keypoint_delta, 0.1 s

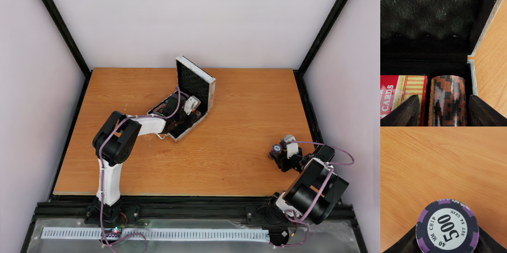R 355 902 423, -42 59 69, 86 2 50, 40. L 7 898 616, 54 63 57, 72 0 -69, 46. Camera 952, -1 85 52, 100 1 0

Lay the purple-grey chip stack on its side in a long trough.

R479460506513506503490497496 L475456483486507509488507497
